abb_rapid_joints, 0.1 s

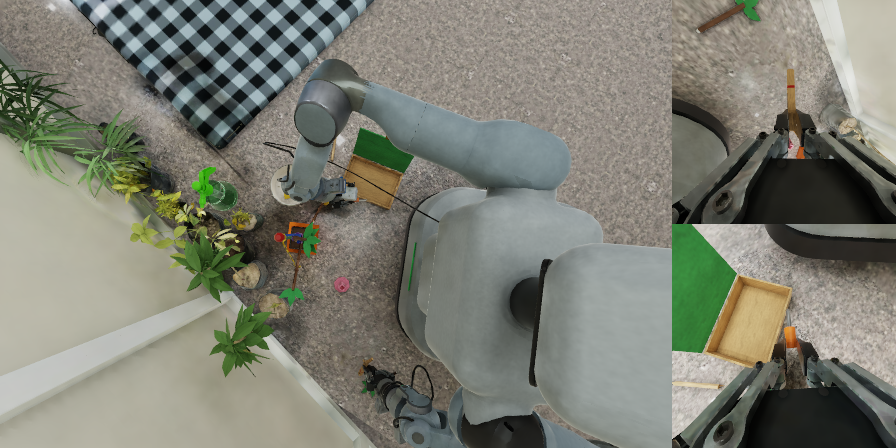R joints 26 76 -130 80 -11 44 -20, 259 -203 127, -52 -3 -86, -11 99 3, 15. L joints 129 -72 -56 -134 -130 -4 -51, 143 340 216, 36 -4 -93, 92 21 34, 10. Camera 286 -44 1251, 2 -6 -100, -99 -15 -1
T_ROB_R: MoveAbsJ [25.8,76.0,-129.9,80.1,-10.5,43.7,-19.8], vmax, fine, tool0;
T_ROB_R: g_MoveTo 15.3;
T_ROB_L: MoveAbsJ [129.0,-71.6,-55.9,-133.6,-129.7,-4.3,-50.6], vmax, fine, tool0;
T_ROB_L: g_MoveTo 10.4;

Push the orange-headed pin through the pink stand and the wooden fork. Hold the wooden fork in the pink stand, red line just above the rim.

T_ROB_R: MoveAbsJ [25.2,76.5,-130.0,78.7,-4.4,43.5,-21.5], vmax, fine, tool0;
T_ROB_R: g_MoveTo 0.0;
T_ROB_L: MoveAbsJ [126.9,-73.2,-55.0,-134.3,-132.8,-6.3,-51.8], vmax, fine, tool0;
T_ROB_L: g_MoveTo 0.0;
